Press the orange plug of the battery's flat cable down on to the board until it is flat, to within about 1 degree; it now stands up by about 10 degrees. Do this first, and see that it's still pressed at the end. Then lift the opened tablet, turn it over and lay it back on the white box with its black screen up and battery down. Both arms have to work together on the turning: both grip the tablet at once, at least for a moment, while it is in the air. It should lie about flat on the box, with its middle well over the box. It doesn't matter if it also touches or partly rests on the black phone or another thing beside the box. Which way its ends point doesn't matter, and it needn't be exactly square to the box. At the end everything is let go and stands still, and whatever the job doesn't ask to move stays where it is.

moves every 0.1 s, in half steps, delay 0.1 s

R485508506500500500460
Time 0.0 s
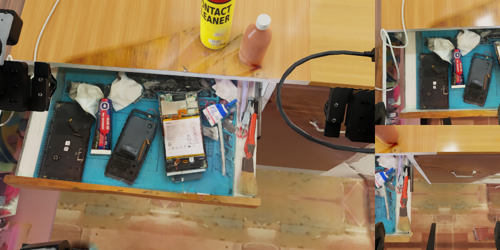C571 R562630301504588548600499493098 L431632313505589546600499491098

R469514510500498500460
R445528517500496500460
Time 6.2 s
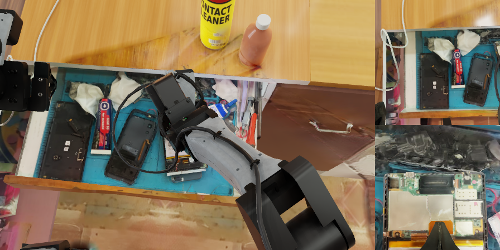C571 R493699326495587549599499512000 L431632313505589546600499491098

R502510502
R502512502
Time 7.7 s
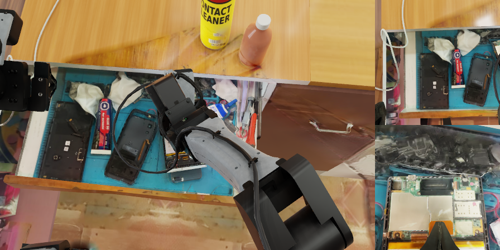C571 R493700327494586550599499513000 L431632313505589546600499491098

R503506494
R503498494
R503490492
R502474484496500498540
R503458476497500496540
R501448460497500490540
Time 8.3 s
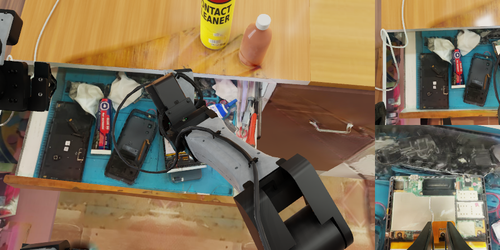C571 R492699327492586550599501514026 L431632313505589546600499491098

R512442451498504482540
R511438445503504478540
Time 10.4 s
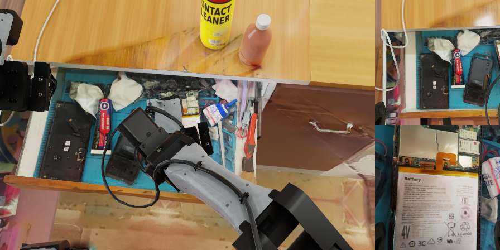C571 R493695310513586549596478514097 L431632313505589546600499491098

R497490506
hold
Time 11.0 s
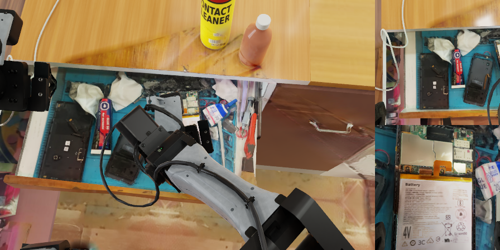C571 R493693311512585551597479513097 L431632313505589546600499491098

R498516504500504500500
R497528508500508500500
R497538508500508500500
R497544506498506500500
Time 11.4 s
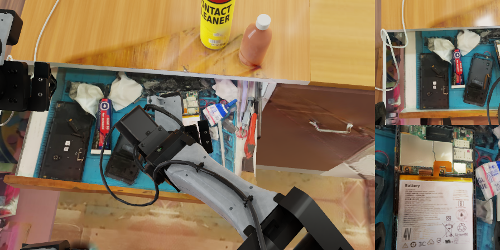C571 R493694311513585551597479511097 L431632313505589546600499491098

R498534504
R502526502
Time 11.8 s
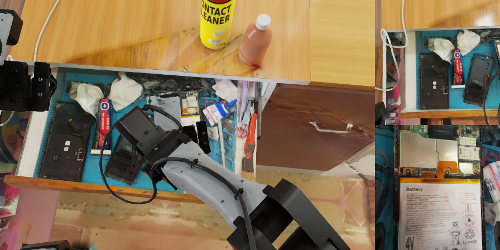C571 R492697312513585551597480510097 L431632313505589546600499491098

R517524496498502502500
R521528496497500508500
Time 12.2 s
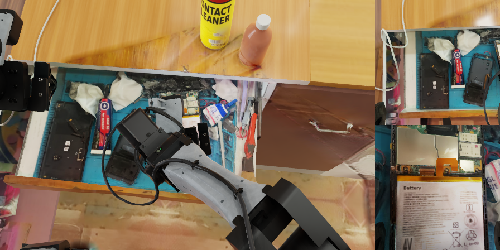C571 R493699312512585551598481509097 L431632313505589546600499491098

R502512500496498530500
R500512500499496528500
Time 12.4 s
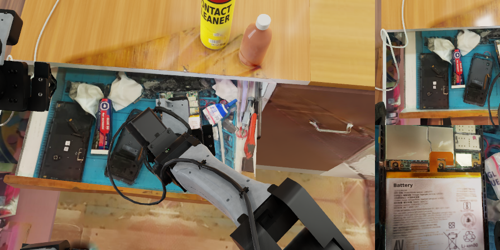C571 R494700311508587549599486508097 L431632313505589546600499491098

R498512502499496526500
R496508501500496518500
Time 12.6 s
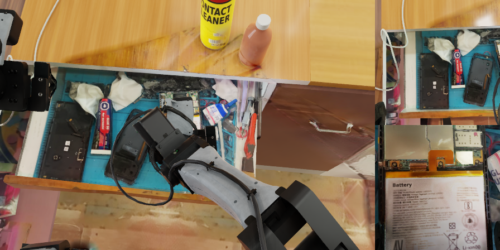C571 R495701311502587549599493508097 L431632313505589546600499491098

R494506501499496512500
R494504499499496506500
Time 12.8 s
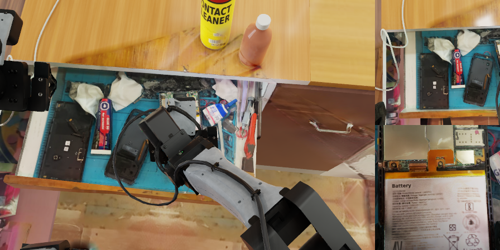C571 R494702312499587549600497508097 L431632313505589546600499491098

R496504498500496504500
R498504498500496504500
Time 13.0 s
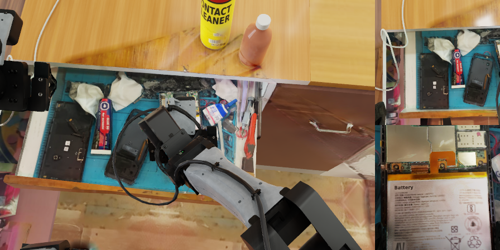C571 R494701312498587549600497508097 L431632313505589546600499491098

R498504498500496504500
R499504496
R499504496
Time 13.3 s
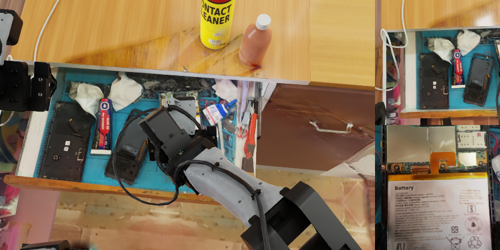C571 R494702312498587549600498508097 L431632313505589546600499491098

R498502498
hold
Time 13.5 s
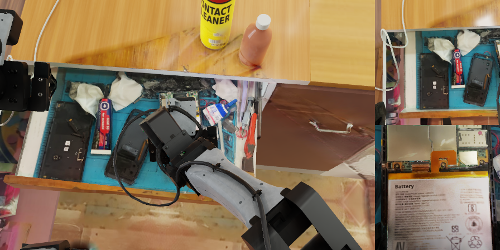C571 R494702312497587549600499509097 L431632313505589546600499491098

hold
hold
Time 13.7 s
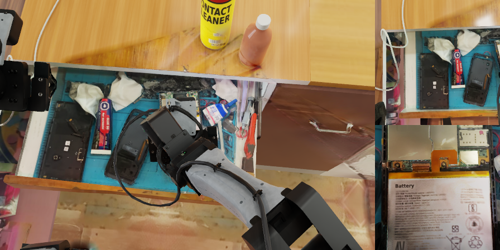C571 R494702312497587549600499509097 L431632313505589546600499491098

hold
R500500500500500500460
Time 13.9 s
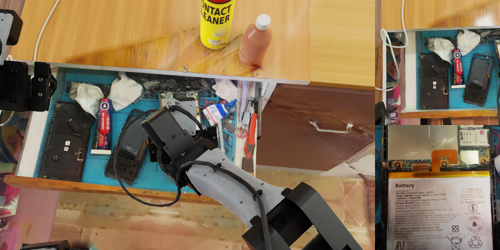C571 R494702312496587549600499509097 L431632313505589546600499491098

R500500500500500500460
R498500500500500500460
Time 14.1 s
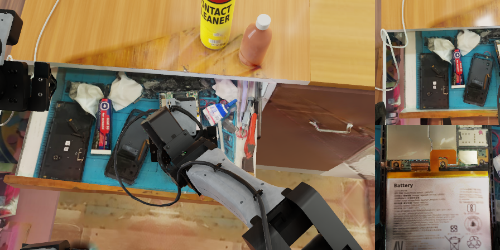C571 R494702312497587549600499509095 L431632313505589546600499491098

R498500498500500500460
R498500500500500500460
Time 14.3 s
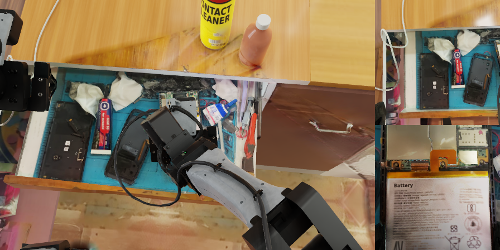C571 R494702312496587549600499509095 L431632313505589546600499491098

R500490500 L504506500499498496500
R500478500 L508514501497496490500
R500450500497500506490 L520532504495494477500
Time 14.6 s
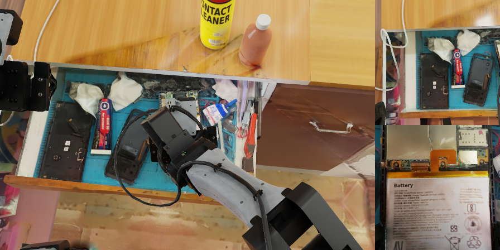C571 R494702311496587549600499509095 L431632313505589546600499491098

R498422500497502510490 L532546506494490465500
R495400505497506524490 L541550509493486455500
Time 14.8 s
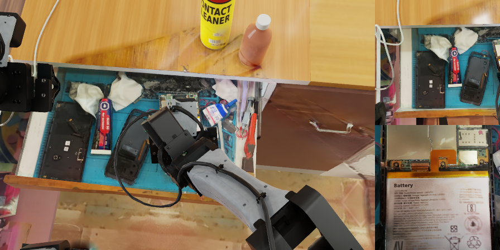C571 R494700310495588546599500510095 L432636313508590543600494493098

R493388511496510536490 L547544512496484451500
R495398507493512543490 L553532515500484450500
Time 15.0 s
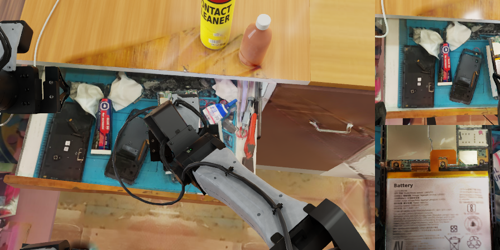C571 R494693310490588546599506510095 L435642313516591539599484497098

R494410503488512547490 L557528515500482448500
R490422499486510549490 L557522513502482450500
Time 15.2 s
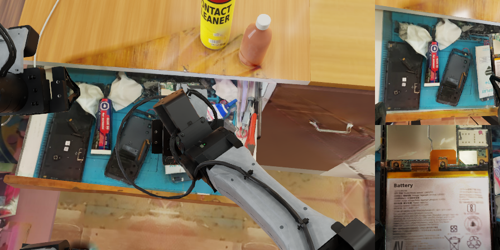C571 R494686311482588544598517507095 L438646313524589538596473502098

R486424498485510553490 L559518513502484450500
R482424500487510555490 L561514514502484452500
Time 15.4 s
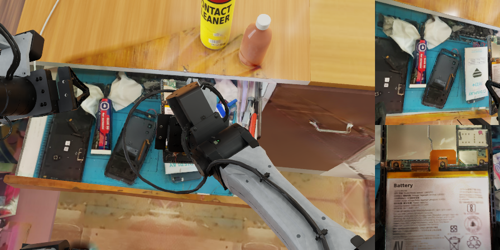C571 R495682310474587541596528503095 L442650314532587537592463507098

R480422502489510555490 L563512516502486452500
R477424503491510557490 L565510516502486452500
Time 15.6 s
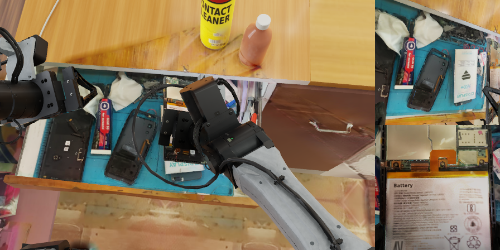C571 R495678309465585539592539498095 L445653314539584538588453512098

R477426505491508557490 L567506514502488452500
R477432505491508557490 L567502514502488454500
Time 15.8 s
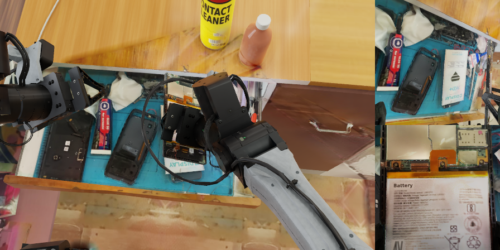C571 R495674309456582537586550493095 L449656315546580538582445517098

R477438503491508559490 L567498514502488454500
R477444503491508559490 L567496516502488454500
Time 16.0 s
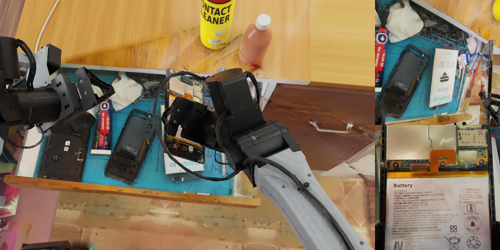C571 R495671309447577536579560488095 L454659315553576538575437521098

R478446501493508560490 L567494516502488454500
R477444505494508562490 L565490516502488454500
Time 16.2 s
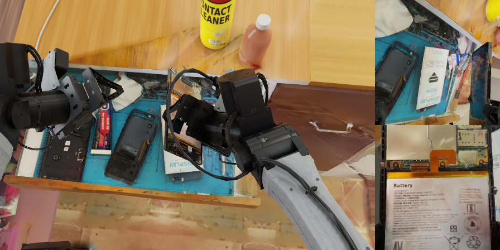C571 R495669308437570534569570481095 L460661316560570539566429526098

R477442507496506562490 L565486516501488456500
R478440511496506562490 L565482516501488456500
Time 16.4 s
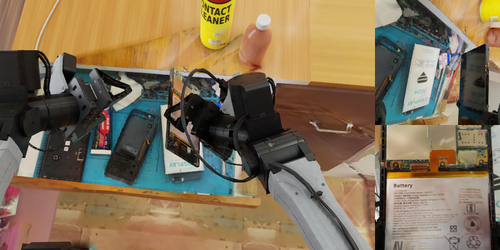C571 R494669308432565534561576477095 L463663316564566540560425529098

R478438511498506562490 L565480516501488456500
R480440512498506562490 L561478516501488456500
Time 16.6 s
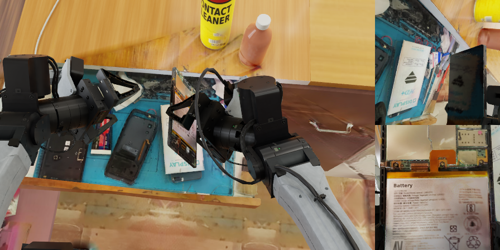C571 R494668308425557534550582472095 L468664317568561541552421532098

R482440512501504559490 L554474517503488458500
R482440514504502547490 L544468516506492467500
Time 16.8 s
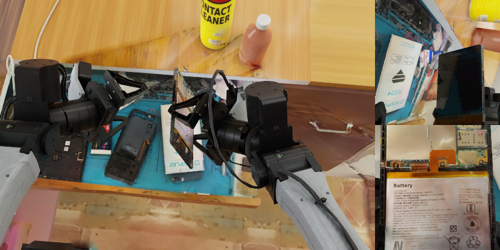C571 R494667307420549535538586467095 L472665317572555542543417536098

R484440514509500541490 L538464515508492471500
R486444512509500537490 L533464512507494475500
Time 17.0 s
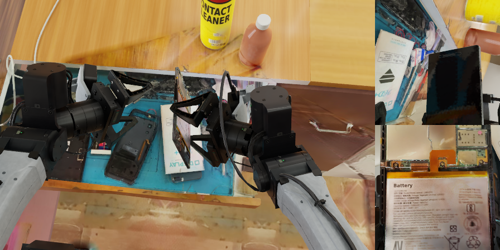C571 R493666307416541536528589464095 L475665318574551544536415538098

R491452511508500533490 L529470508507496477500
R493456511506500529490 L528474505507496479500
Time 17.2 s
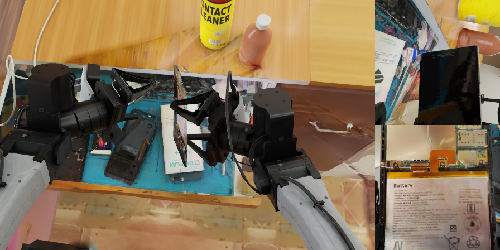C571 R492665308414535536521590463095 L477664318576547545531413538098

R493458511509500525490 L524476505506498481500
R493464511509500525490 L524478505506498483500
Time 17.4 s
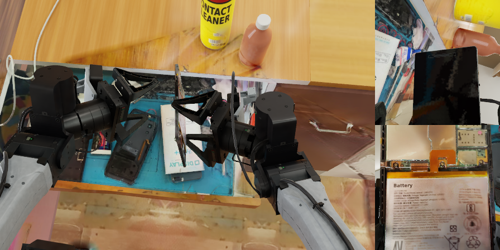C571 R492663308412529537514591462095 L479664319577543546525412539098

R495470511507500525490 L522476505506498483500
R495472511507500521490 L520480502506500487500
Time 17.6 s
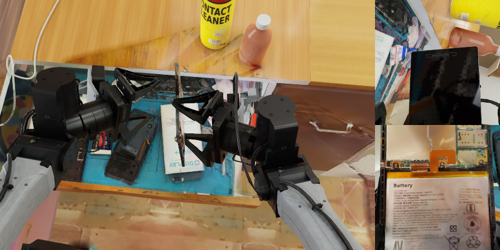C571 R492663308411526538511592462095 L480663319578541547523411539098

R497470512508500515490 L514484504505500491500
R497468512511498509490 L508486503505500495500
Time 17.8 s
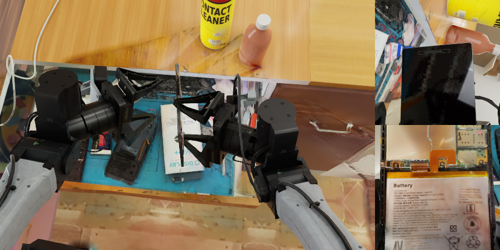C571 R492663308411524538507591460095 L481663319579539548520410539098

R497472510511498507490 L506490503
R497476510511498505490 L504494500
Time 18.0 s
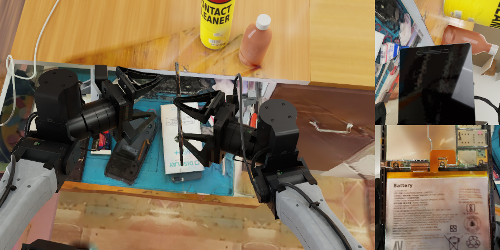C571 R492662308410522538506592460095 L482662319579537548519410539098

R497478510511498505490 L504494500
R497482508510498503490 L504496500
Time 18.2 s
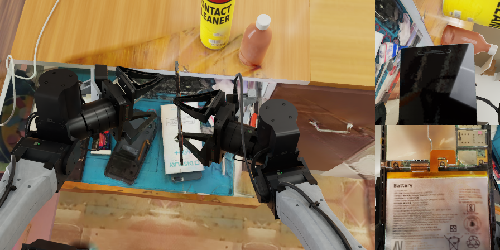C571 R491661308410521538505592461095 L482662319579537548519410539098

R499486508506500503490
R499490506
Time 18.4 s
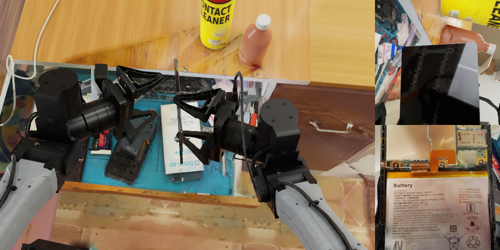C571 R491660308410519538504593463095 L482661320580536548518409538098

R500492504
R500494504
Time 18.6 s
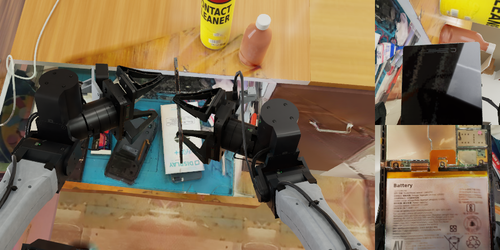C571 R491660309409518538504593464095 L482661320580536548518409537098

R500496504
R500496504
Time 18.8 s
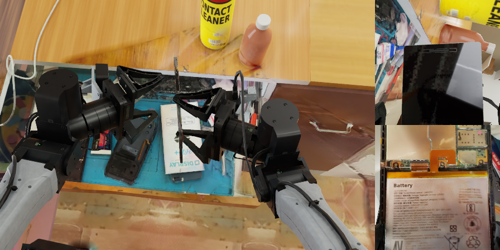C571 R491660309409518538503593464095 L482661320580536548518409537098

R500496502
hold
hold
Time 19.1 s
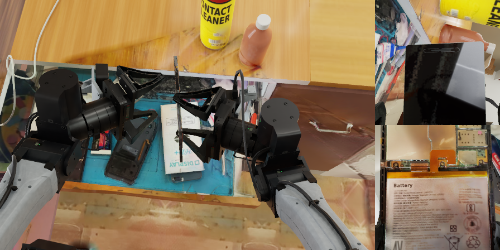C571 R491659309409518538503593464095 L482661320580536548518409537098

hold
L521496496502500502500
L537494496504500502500
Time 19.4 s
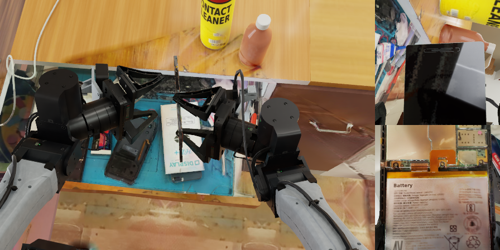C571 R491659309409518538503593464095 L483661319580536548518409537098

L534492498
L523492507504494502500
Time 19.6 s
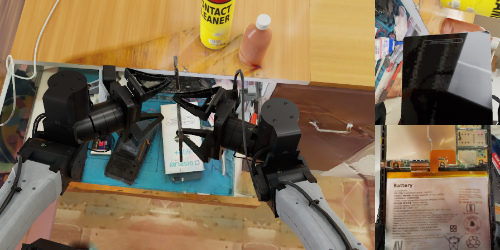C571 R491659309409518538503593465095 L487661318581536546520409537098

L516496514504492502500
L512502514504492500500
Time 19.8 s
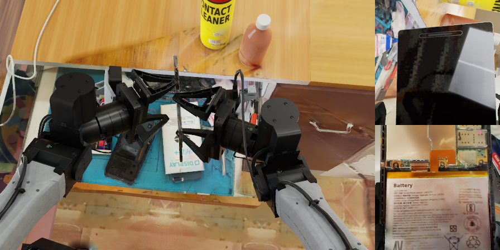C571 R491659309409518538503593464095 L489661318580537547520409536098

L509508509504494500500
L501512508502492496500
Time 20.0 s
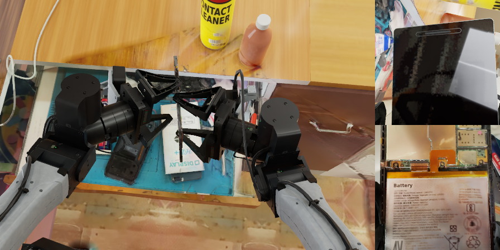C571 R491659309409518538503593464095 L490661318580537547520409536098

L501514506503492492500
L501508506503494494500
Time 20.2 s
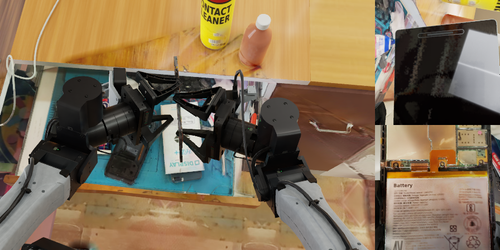C571 R491660309409518538504593464095 L490662318580535548519409536098

L503506506501492488500
R500494502 L505504507500490484500
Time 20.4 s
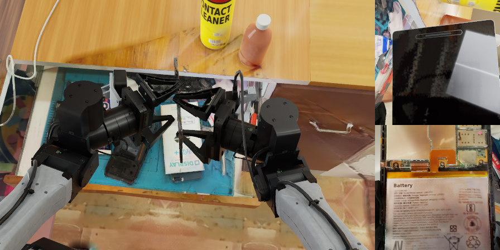C571 R491660309410519538504593463095 L491663318580533550516408535098

R500494502 L507502507501490478500
R500494502 L509502507501488476500
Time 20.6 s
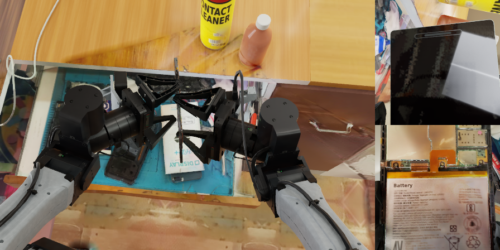C571 R491660309410519538504593462095 L491663318581529551512407534098

R500494502 L509498507500490480500
R500494502 L507494509500490482500
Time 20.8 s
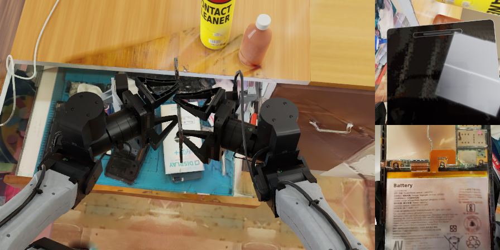C571 R491660309410519538504593462095 L492663318581524553506406534098

R500494502 L503494508499494488500
R500496502 L501494508499496494500
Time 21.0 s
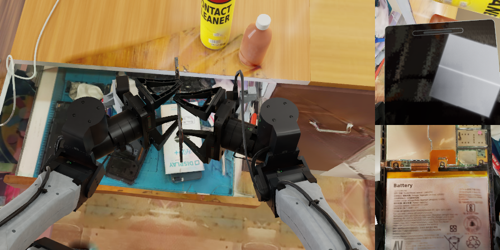C571 R491660309410519539503593463095 L493663318581520554501406534098

L499496506498496498460
L497500506498496498460
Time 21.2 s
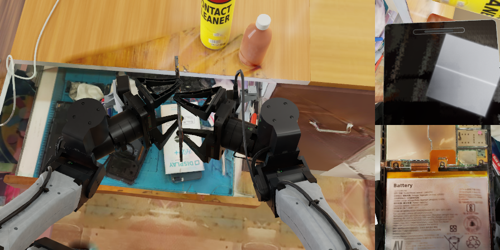C571 R491660309410518539503593464095 L493662318582519555500406534097

L498502504498496500460
L498502504498496500460
